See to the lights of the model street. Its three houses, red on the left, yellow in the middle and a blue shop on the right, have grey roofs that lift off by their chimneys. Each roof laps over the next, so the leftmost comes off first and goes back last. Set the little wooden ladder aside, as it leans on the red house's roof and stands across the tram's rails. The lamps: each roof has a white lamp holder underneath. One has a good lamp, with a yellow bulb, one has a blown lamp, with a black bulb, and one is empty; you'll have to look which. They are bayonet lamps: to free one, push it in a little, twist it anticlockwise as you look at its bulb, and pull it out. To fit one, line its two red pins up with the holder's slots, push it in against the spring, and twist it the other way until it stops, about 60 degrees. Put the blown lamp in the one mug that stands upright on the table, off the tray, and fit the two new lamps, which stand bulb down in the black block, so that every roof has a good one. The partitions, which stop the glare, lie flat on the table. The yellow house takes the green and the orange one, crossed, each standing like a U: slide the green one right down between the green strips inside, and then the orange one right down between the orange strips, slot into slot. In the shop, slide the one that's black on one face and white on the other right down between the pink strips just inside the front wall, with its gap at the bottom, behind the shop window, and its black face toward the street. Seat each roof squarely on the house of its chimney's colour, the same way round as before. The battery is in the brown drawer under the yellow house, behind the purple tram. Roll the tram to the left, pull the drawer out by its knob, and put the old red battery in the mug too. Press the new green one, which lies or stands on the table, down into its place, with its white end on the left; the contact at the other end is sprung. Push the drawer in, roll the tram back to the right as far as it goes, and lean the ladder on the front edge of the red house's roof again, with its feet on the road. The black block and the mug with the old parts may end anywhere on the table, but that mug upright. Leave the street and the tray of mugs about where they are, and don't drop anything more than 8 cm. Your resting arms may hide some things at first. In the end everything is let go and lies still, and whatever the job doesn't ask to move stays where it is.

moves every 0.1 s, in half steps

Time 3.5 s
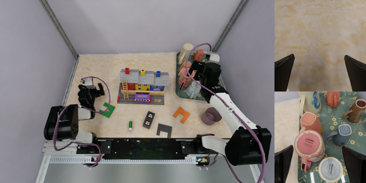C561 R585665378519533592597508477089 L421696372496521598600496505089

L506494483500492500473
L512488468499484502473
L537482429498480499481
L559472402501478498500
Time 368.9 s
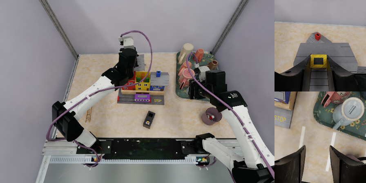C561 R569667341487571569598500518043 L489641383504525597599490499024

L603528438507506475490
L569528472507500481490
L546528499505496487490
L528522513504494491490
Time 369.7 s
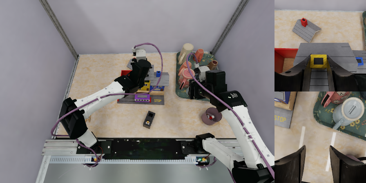C561 R569667341487571569598500518043 L500653377508531595599491495024

L496494509
L502490507505500497490
L507488504507502496490
L507486504507502496490
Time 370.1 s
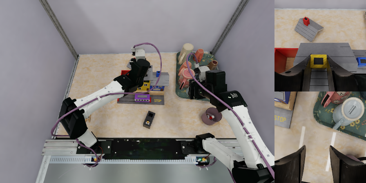C561 R569667341487571569598500518043 L499653378507532594600493495024

L507486504508502494490
L507486504508500494490
L507486504508500494490
L507486504508500494490
L507486506508500494490
L507486504508500494490
L507486504508500494490
L507486504508500494490
L507486504508500494490
L507486504508500494490
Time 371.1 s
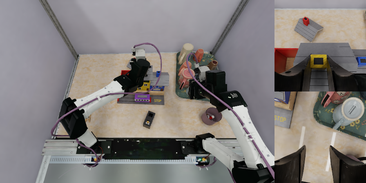C561 R569667341487571569598500518043 L499654378508532594600493494024

L507486504508500494490
L505486503508500494490
L505486503505500495490
L503488503505500495490
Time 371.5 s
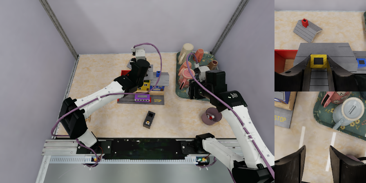C561 R569667341487571569598500518043 L499653378508530595599492494024

L502490501
L502490501
L500492500
L501492498
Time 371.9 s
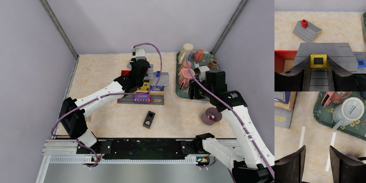C561 R569667341487571569598500518043 L499653379509529595599491494024

L501492498
L499492498
L495492497
L495492497
L497490497
L497486497
L497484497
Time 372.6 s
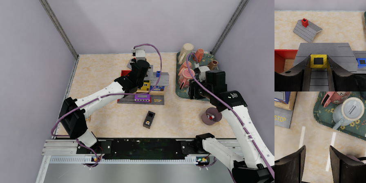C561 R569667341487571569598500518043 L499654378508530595599492494024

L497482497
L497484497
L497482497
L497484497
L497482497
L497482497
L497482497
L497482497
L497484497
L497482497
L497484497
L497484497
L497484497
L497484497
L497484497
L502484501
L505484505
L505488505
L505488505
L505488505
L505488505
L505488505
L505488505
L505488505
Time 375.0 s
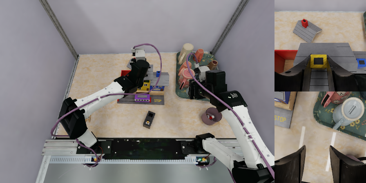C561 R569667341487571569598500518043 L499653378509529595599491494024

L505488505
L503492503
hold
L502506501
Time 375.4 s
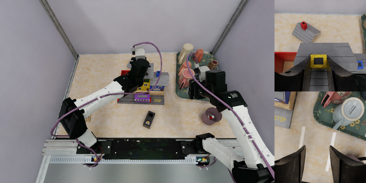C561 R569667341487571569598500518043 L500651379509528596599490494024

L502508501
L502508501
L502506501
L502506501
L502506501
L502508501
L500508500
L500508500
L503526503495500505490
L505544503492500508490
L509566506488500513490
L514586510485500517490
L513594512483500518490
L512590509485500517490
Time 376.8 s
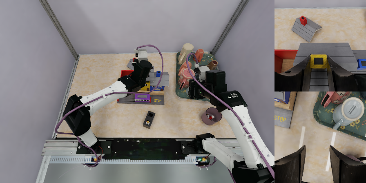C561 R569667341487571569598500518043 L502660380507533594600495494024

L509580506486500515490
L507572506488500513490
L505566503488500513490
L503562503489500512490
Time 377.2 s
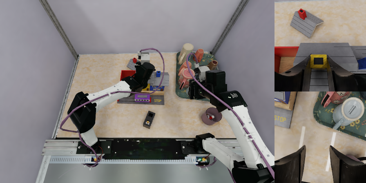C561 R569667341487571569598500518043 L503667381506537593600499494024

L503558503489500512490
L504556501489500510490
L504556499489502510490
L504560499489502510490
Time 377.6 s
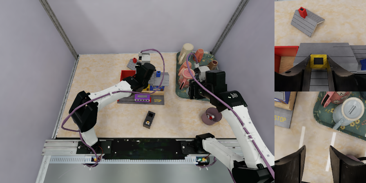C561 R569667341487571569598500518043 L503669382505538593600501495024

L502542499492502506490
L501524496495502503490
L501524496495502503490
L501524496495502505490
L501524496495502505490
L501524496495502505490
L501524496495502505490
L501524496495502503490
L501524496495502503490
L501524496495500503490
L501524496495500503490
L501524496495500503490
L501524496495500503490
L501524496495502503490
L501524496495502505490
L501524498495500505523
L501524496495500503523
L501522498495500503521
L499520496495500503500
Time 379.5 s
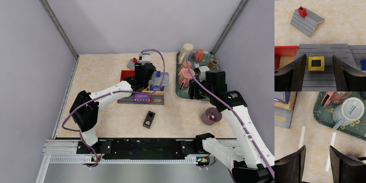C561 R569667341487571569598500518043 L503669382505538592600501495046

L497518495
L497518495495502503500
L497518495495500505500
L497518495495500505500
L497520495495500505500
L492496492498500499500
L488472489503500497500
L484444483506500491500
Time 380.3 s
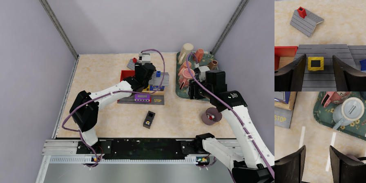C561 R569667341487571569598500518043 L503669382505537593600500494046

L478416480512500487500
L469388469515504483500
L465374460514506485500
L496390429503534503500
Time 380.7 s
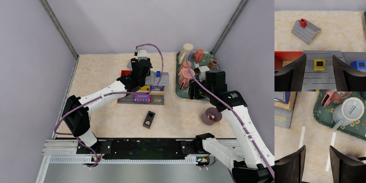C561 R569667341487571569598500518043 L501653380509529595599491493046

L526418399491558527500
L554464380482582547500
L568498367477596558500
L555560357475602564500
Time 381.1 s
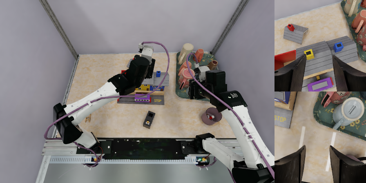C561 R569666341487571569598500518043 L509642366536534587592503461046

L540602351474604568500
L529624340480606561500
L523634332482608555500
L510636327484608545500
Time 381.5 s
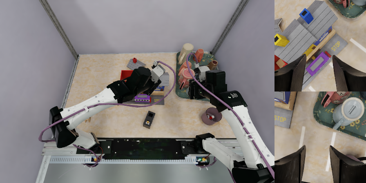C561 R569666341487571569598500518043 L515658346560554559561518423046

L501626327486608538500
L486620321486608531500
L479614317485608525500
L468606327482598522500
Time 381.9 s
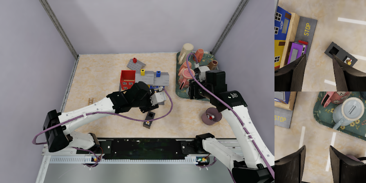C561 R569666341487571569598500518043 L514675323571567524515518403046

L462602337480590520500
L464604383477560525500
L470608424476536531500
L477588455478518527500
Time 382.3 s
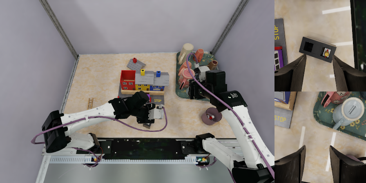C561 R569666341487571569598500518043 L512687310568573501488512401046

L476580465481510526500
L482536483489506512500
L488498497494502498500
L488496497
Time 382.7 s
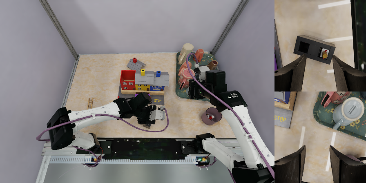C561 R569666341487571569598500518043 L512692310564576499487509401046

L489496493
L490498491496504499500
L489498487496504501500
L489498487496504501500
L489500487494504500500
L489500487494504500500
L489500487494504500500
L489500487494504500500
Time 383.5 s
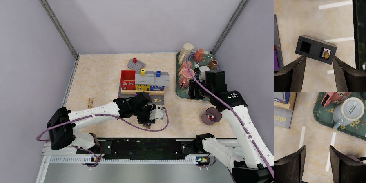C561 R569666341487571569598500518043 L513692311565576499488509401046

L489500487494504500500
L489500487496504501500
L488500489
L488502491
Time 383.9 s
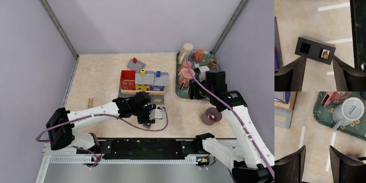C561 R569666341487571569598500518043 L513691310566575498487509401046

L488506491
L487508493497502505500
L487510493497502505500
L487508493497502505500
L487508493
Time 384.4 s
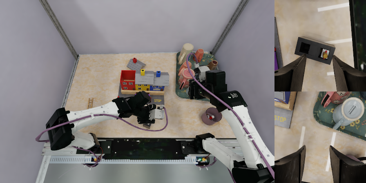C561 R569666341487571569598500518043 L513691310566575497486508401046

L487508493
L487508493
L489508493
L489508493
L489508493
L489508493
L489508493
L489508495
L491506496
L493504496
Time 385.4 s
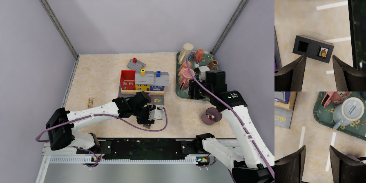C561 R569666341487571569598500518043 L512691309565576496486507401046

L494504498
L496502499
L496502499
L498514499499500504488
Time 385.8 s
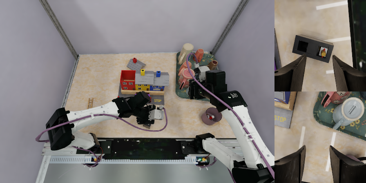C561 R569666341487571569598500518043 L511691309565576496486507401044

L502528501496500507488
L500542500493500511492
L499558498492500516500
L499562498492500516500
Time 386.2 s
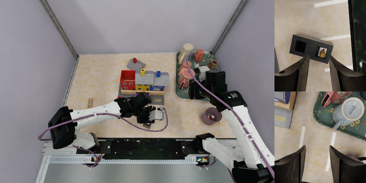C561 R569666341487571569598500518043 L511695309562578494485504401034

L499556498492500514500
L499544498493500513500
L499540498495500511500
L498528499496500507500
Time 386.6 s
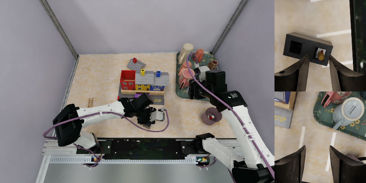C561 R569666341487571569598500518043 L511699309558581492485501401034

L500518500
L500512500
L500512500
L500512500
L500512500
L500512500
L500512500
L500510500
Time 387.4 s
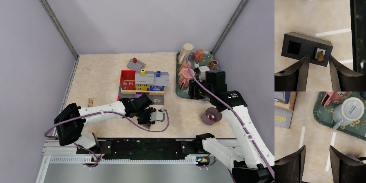C561 R569666341487571569598500518043 L511701309557582491485500401034

L502506501
hold
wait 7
L502498501
L502498501
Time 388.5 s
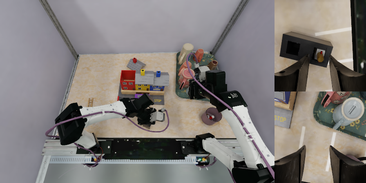C561 R569666341487571569598500518043 L511702309556582491485499401034

R485474511517494506500 L501498502501500498466
R470448521531490514500 L502498501501500498466
R445436527544480522500 L502498501501500498479
R425436528549472527500 L502498501501500498489
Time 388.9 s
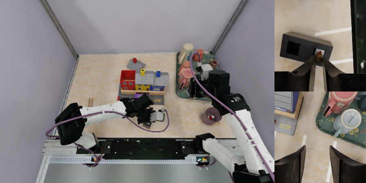C561 R566660343482560578598502521043 L511702309556582491485499401012

R407448524552464530500 L500498500501500498489
R398454517552460532500 L500498500500500500489
R397450506556458533500 L507460506506500491490
R396438496557456535500 L516420510511500482490
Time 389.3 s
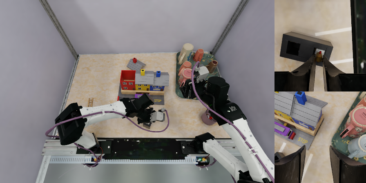C561 R553655344460537584591507540043 L511701309557582491485499401012

R402430481559456536500 L512398509511498480490
R407428470557456535500 L507382506512498478490
R414428455557456535500 L498374499512498478490
R419430446555456535500 L487378493509498482490
